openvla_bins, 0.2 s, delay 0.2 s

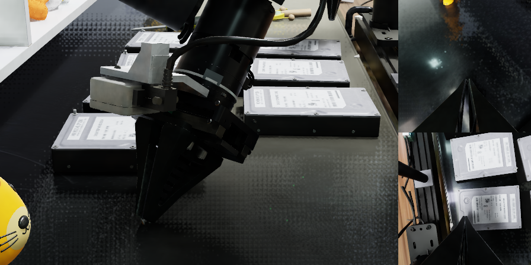R 191 -174 999, -10 99 -3, -96 -9 25, 0. L -40 59 562, -41 90 -17, -76 -23 61, 5. Camera 270, 0 -93 -36

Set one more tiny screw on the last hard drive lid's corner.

128 128 128 128 128 128 0 128 128 128 128 128 128 55
